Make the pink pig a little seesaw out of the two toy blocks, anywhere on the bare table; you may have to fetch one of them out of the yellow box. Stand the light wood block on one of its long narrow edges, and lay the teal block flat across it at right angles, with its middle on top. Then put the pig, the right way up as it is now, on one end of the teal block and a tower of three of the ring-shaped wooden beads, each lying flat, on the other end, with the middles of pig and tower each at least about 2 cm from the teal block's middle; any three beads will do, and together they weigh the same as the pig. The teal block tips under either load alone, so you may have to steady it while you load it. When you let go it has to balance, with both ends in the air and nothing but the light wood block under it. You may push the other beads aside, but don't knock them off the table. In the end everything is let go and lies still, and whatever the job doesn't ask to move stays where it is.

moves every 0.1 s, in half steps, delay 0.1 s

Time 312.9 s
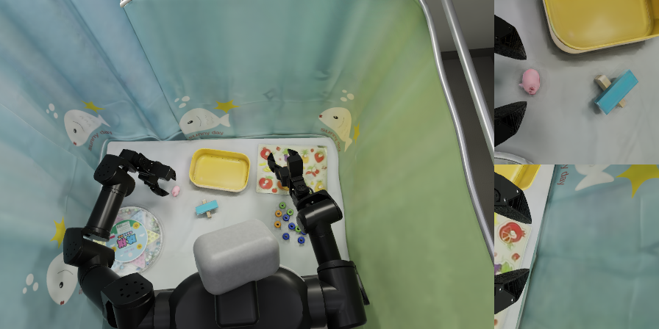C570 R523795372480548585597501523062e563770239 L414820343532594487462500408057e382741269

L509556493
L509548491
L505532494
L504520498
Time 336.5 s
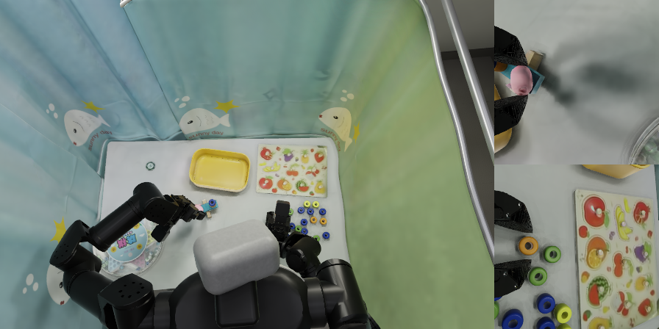C570 R523830316511583555598500481037e567765215 L442821320517597520424500565038e375736264

R502510504e517500514
R500504504500498500479e519498514
R500502500500498500479
R498500500500500500485
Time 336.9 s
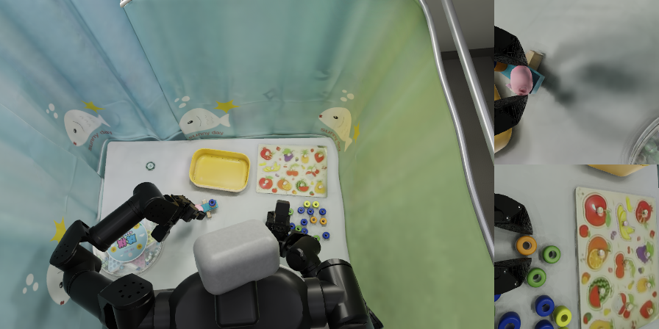C570 R523831317511583555598500481029e569765217 L442821320517597520424500565038e375736264

R498502500500500500491
R500500500500500500491
R500500500500500500491
hold
R500488500
R500476500
R489456505502496502490
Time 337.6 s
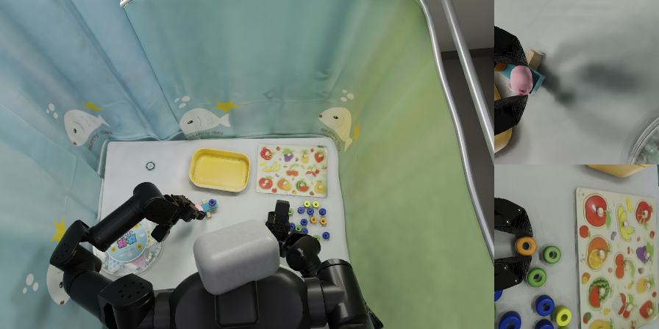C570 R523830317511583555598499482026e569765217 L442821320517597520424500565038e375736264

R479446510504492504490
R435438527511478507490
R397436539515464512490
R356428548518448516490e509516583
